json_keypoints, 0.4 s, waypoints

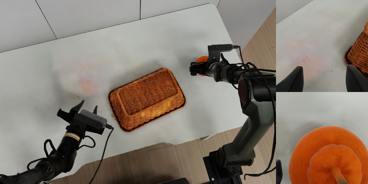R 377 -390 41, 51 -12 -85, -23 -97 0, 99. L 307 112 147, 77 -46 -44, -60 -76 -25, 44. Camera 23 12 1013, 31 -9 -95, -28 -96 0
{"right": {"points": [315.4, -375.6, 143.0, 390.6, -332.3, 40.8, 362.7, -448.5, 40.9]}, "left": {"points": [214.6, 167.3, 199.6, 287.9, 87.3, 139.0, 326.3, 136.2, 155.0]}}

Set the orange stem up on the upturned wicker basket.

{"right": {"points": [321.8, -377.1, 133.8, 398.6, -333.7, 32.8, 370.5, -450.2, 32.4]}, "left": {"points": [214.6, 167.3, 199.6, 288.0, 87.5, 139.1, 326.2, 136.0, 155.0]}}
